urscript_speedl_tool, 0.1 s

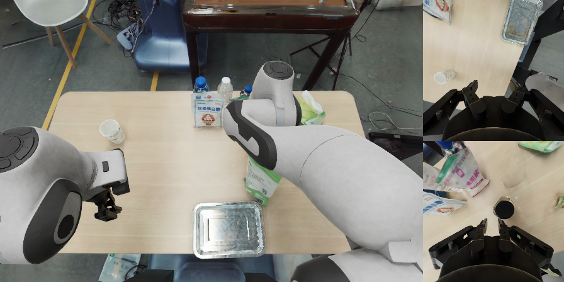R 135 740 355, -4 100 0, 86 4 -50, 27. L -256 589 107, 0 100 1, 29 1 -96, 79. Camera 895, -1 92 40, 100 1 0

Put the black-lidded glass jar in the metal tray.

speedl(in_tool([0.021, 0.046, 0.020, -0.05, 0.00, 0.01]), a=5) # right
rq_move(49) # right
speedl(in_tool([0.000, 0.000, 0.000, 0.00, 0.00, 0.00]), a=5) # left
rq_move(18) # left
